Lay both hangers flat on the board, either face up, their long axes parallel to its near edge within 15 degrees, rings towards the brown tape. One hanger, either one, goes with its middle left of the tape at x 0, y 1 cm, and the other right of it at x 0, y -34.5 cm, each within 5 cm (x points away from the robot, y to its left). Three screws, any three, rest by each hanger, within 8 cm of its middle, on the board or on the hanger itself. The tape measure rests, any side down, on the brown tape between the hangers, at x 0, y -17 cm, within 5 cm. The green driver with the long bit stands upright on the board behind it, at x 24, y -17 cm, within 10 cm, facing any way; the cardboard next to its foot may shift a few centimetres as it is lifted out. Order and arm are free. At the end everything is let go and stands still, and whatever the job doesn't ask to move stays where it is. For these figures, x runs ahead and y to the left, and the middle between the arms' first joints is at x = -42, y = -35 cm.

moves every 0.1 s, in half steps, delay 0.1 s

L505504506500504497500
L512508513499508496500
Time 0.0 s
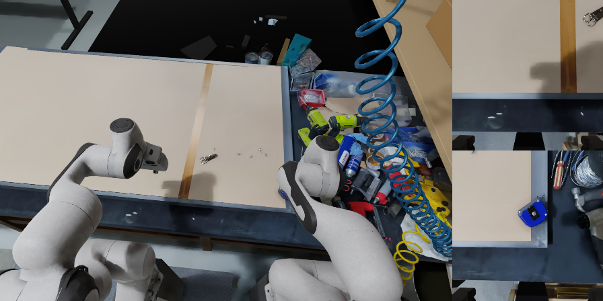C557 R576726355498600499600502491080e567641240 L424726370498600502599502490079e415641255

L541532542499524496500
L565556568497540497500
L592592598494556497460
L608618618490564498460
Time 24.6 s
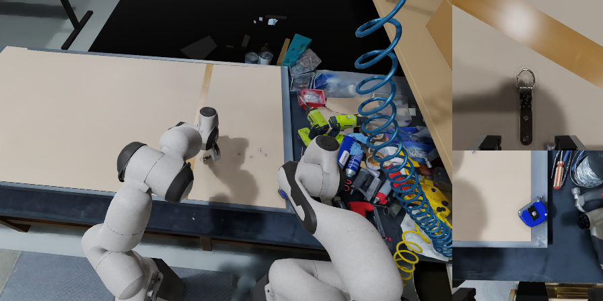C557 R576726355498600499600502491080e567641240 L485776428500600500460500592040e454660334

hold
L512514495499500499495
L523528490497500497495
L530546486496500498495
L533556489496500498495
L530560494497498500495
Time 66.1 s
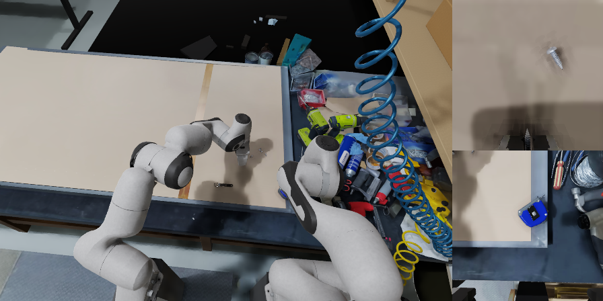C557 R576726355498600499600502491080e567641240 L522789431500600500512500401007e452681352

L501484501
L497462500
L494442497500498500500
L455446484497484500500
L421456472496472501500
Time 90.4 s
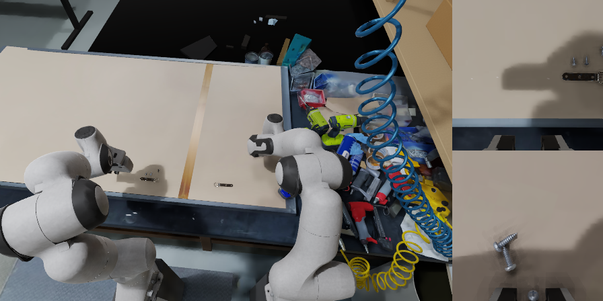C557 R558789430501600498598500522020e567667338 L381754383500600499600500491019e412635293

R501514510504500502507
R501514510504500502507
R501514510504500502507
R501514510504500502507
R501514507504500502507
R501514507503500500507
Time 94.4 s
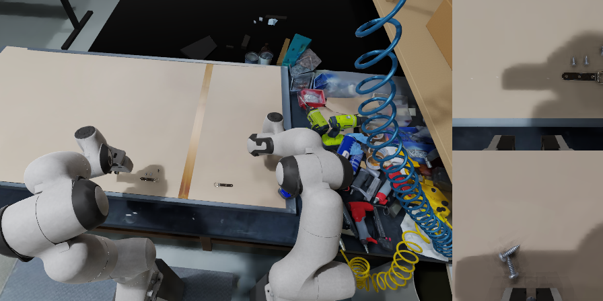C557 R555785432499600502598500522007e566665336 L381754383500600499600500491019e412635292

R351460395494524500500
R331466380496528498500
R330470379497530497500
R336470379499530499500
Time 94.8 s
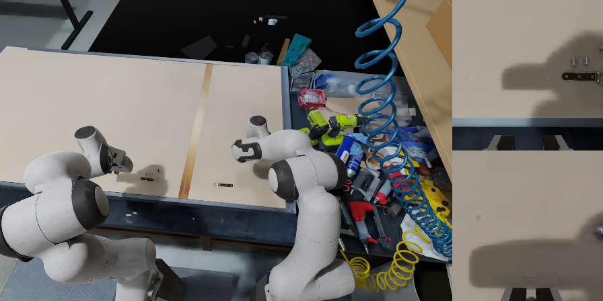C557 R530784420499600500599501512007e558661332 L381754383500600499600500491019e412635292

R344470382499530499500
R354476390500530497500
R360480394500530497500
R393500416500526497500
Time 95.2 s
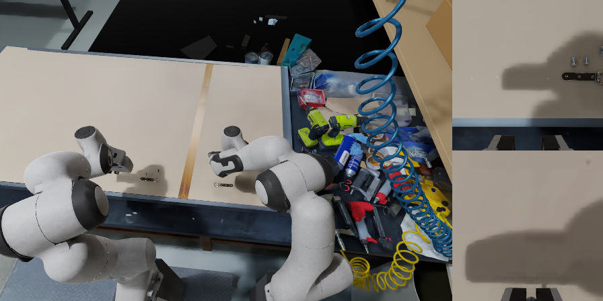C557 R504783405499600499600501500007e548658326 L381754383500600499600500491019e412635292

R425518436500520497500
R468520462500514497500
R498522483500512497500
R512514495500510497500
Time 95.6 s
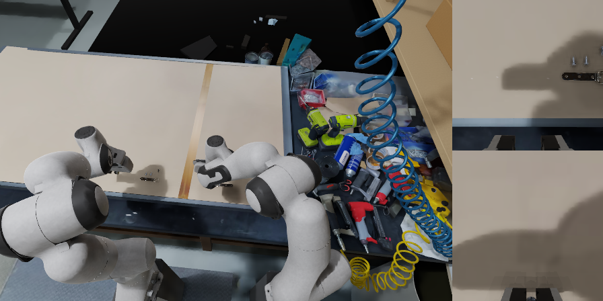C557 R492787397499600499600501494007e542659325 L381754383500600499600500491019e412635292

R514504498501508499500
R509496498501508499500
R507490496501506499500
R506490495500506497500
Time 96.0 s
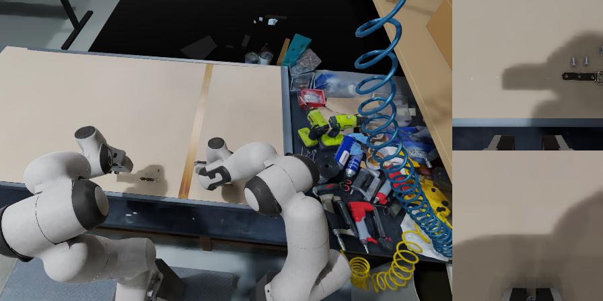C557 R493789397499600499600501494007e542660326 L381754383500600499600500491019e412635292

R506490495500506497500
R507490496500506497514
R506490495500506497512
R506490495500506497511
R506490495500506497509
R505490493500504497509
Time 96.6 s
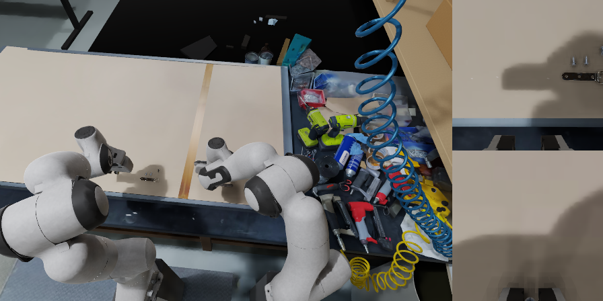C557 R494789398499600499600501492010e541660326 L381754383500600499600500491019e412635292

R503490494501502499509
R503490494501502499509
R503490494500500500509
R503492494500500500509
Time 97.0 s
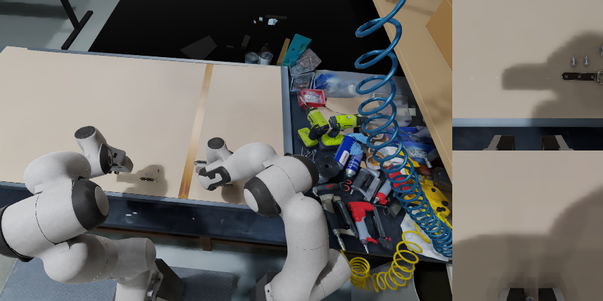C557 R494789397500600500600500491010e541660325 L381754383500600499600500490019e412635292

R503494494500500500509
R502498496500500500509
R501500499500500500509
R500502500500500500509
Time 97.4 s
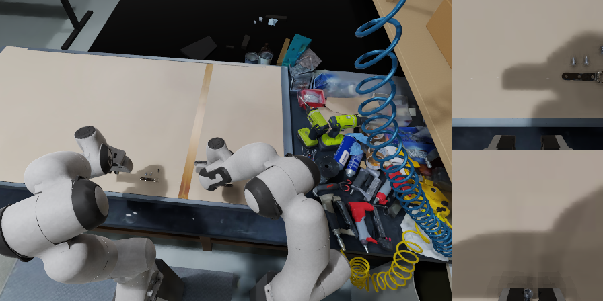C557 R494788397500600500600500491010e541659324 L381754383500600499600500490019e412635292

R499502501500500500509
R499502501500500500509
R499502501500500500509
R499502501500500500509
R499502501500500500509
R499502501500500500509
R499502501500500500509
R499502501500500500509
R499502501500500500509
R499502501500500500508
R499502501500500500508
R499502501500500500509
R499502501500500500509
R500502503500500500508
R500502503500500500508
R500502503500500500509
R500502503500500500509
R500502503500500500508
R500494503500500500508
R500486503500500500509
R505460506500498500509
R512434510500496500508
R551430532499484499517
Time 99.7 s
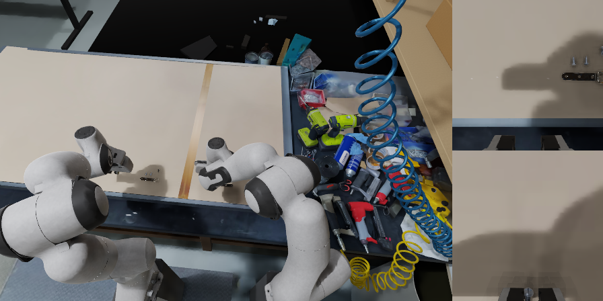C557 R494786397500600500600500490010e543658324 L381754383500600500600500490019e412635292

R590434551497472500517
R634452576497460500514
R659472591497454500509
R667486597497450500509
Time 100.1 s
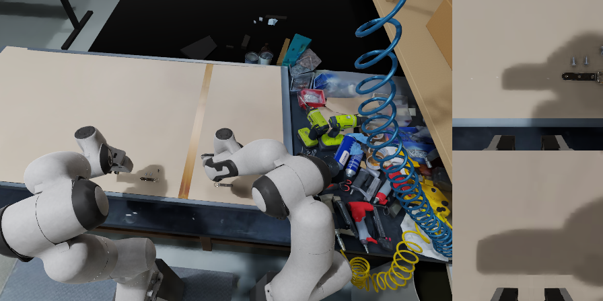C557 R513778409501600501600499508019e550655324 L381754383500600500600500490019e412635292

R664494597496448501509
R655498599496448501509
R650504602497446503509
R637506600497448503509
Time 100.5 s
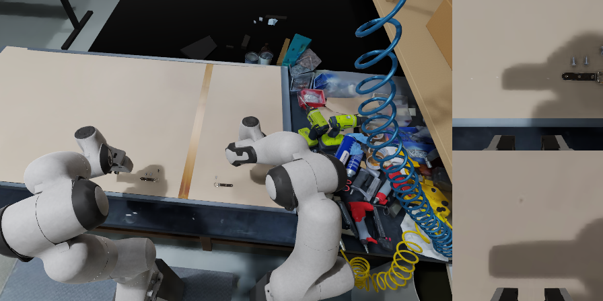C557 R536777421501600501596499529019e559657328 L381754383500600500600500490019e412635292

R627508595497450503509
R589506573497462503509
R554504553497472503509
R520502531497482503509
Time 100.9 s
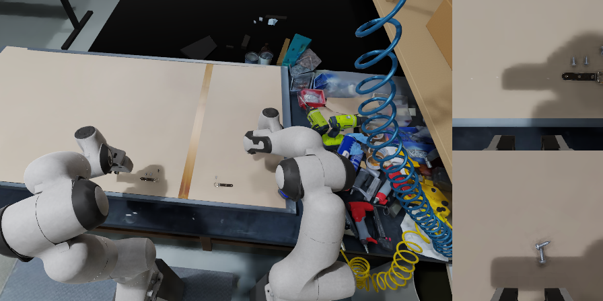C557 R554778432501600501589498546019e566661333 L381754383500600500600500490019e412635292

R499500517497488503509
R494498508497490503509
R496496504497492503509
R500496503497492503509
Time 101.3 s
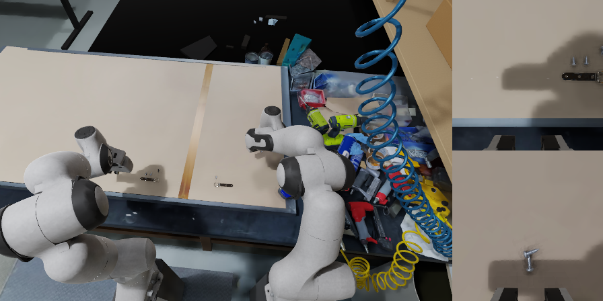C557 R554778434501600501587499549019e567663335 L381754383500600500600500490019e412635292

R501496504497494503509
R503498506497496503509
R504500504499498501509
R503502503499498501509
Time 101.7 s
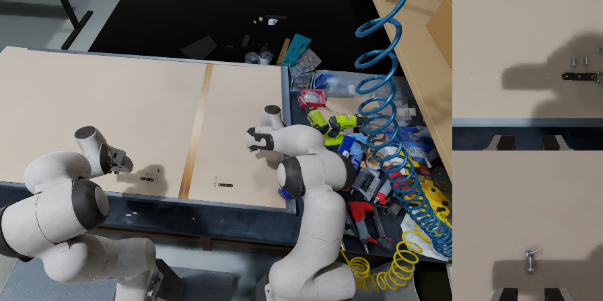C557 R554777434500600500586500551019e568663335 L381754383500600500600500490019e412635292

R500502500500498500509
R497502500500500500509
R497500500500500500509
R497500500500500500509
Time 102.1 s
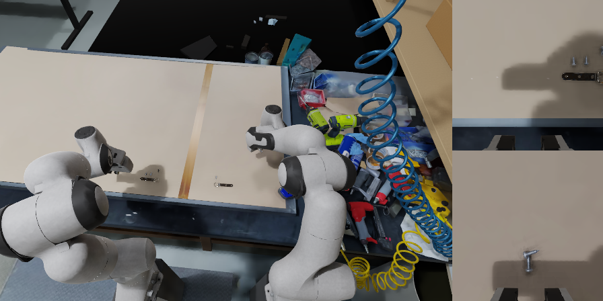C557 R554778435500600499586501551019e568664335 L381754383500600500600500490019e412635292

R500498500500500500509
R500498500500500500509
R501500499500500500509
R500508500500500500509
R499518501500500500509
R497532503500500500509
R497540506501500499509
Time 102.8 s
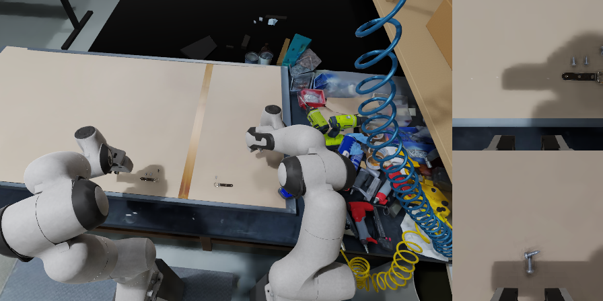C557 R554779434500600499586501551019e568665336 L381754383500600500600500490019e412635292

R497540508503500500509
R497536508504502499509
R497530508504502499509
R497526508504502499509
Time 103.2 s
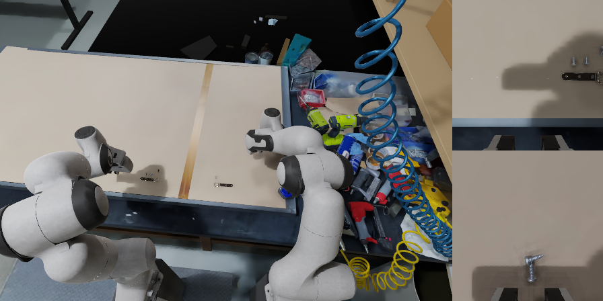C557 R554785434500600497586502552019e568667338 L381754383500600500600500490019e412635292

R498518510504502499509
R498516510504502499509
R500514508504502499509
R498510507507502499509
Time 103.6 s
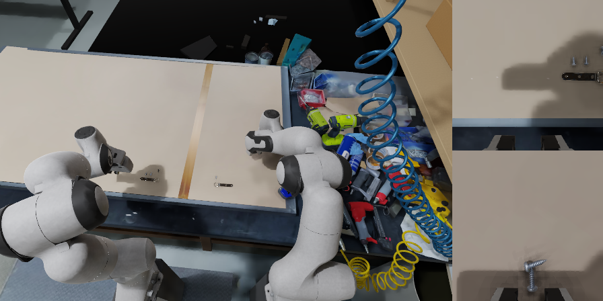C557 R554787434499600497586502552019e568669339 L381754383500600500600500490019e412635292

R498508504507502499509
R500504503506502497509
R500502500504502499509
hold
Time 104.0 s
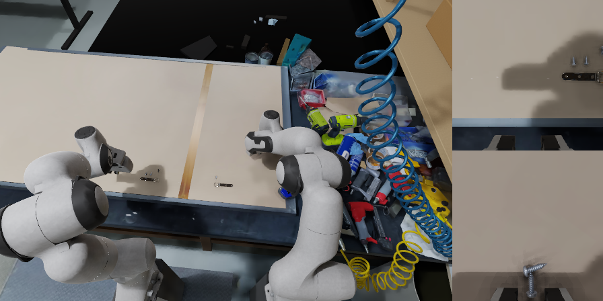C557 R554788435499600498586502552019e568669340 L381754383500600500600500490019e412635292

R499502501
R499502501504502499496
hold
R499502501504502499495
R499504499503502497509
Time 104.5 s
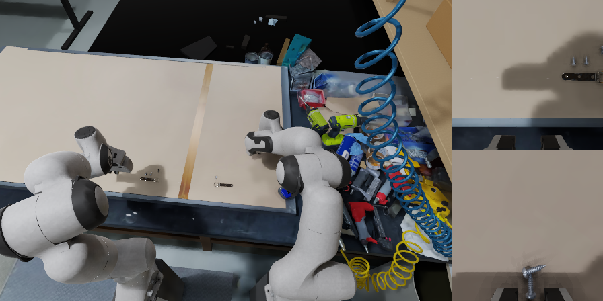C557 R554788435499600499586501552014e568669340 L381754383500600500600500490019e412635292

R500504497501502499496
R499502496501502499495
R497500497500502500495
hold
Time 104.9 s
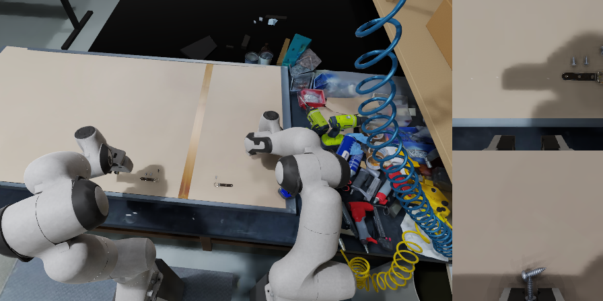C557 R553788435500600500586500551008e568669340 L381754383500600500600500490019e412635292

R500498497500500500495
R501498499500500500495
R501498499500500500495
R501498499500500500495
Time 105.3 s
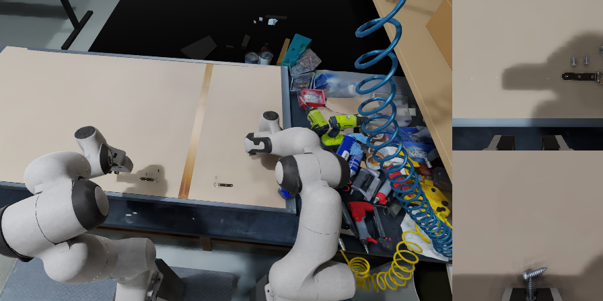C557 R553788435500600500586500551007e568669340 L381754383500600500600500490019e412635292

R501498499500500500495
R501498499500500500509
R501490499
R501482499
R497460497
R493440493500502500500
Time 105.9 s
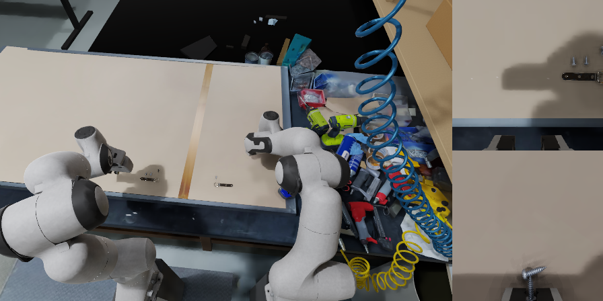C557 R554788436500600500586500551007e567668339 L381754383500600500600500490019e412635292

R466442469499512499500
R437450443497522500500
R399468410494532500500
R376480391496538501500
